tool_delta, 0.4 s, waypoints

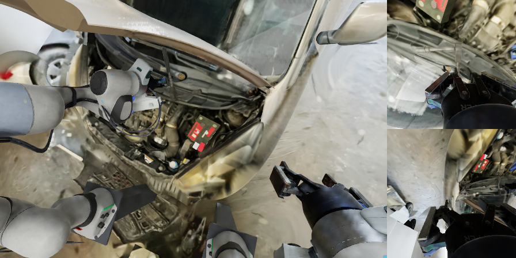R 185 426 -9, 11 88 47, -96 -3 29, 87. L -235 733 372, 29 87 39, -95 32 -1, 32. Camera 1631, -13 97 21, 99 13 0

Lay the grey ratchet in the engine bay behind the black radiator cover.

L494494554502498501499
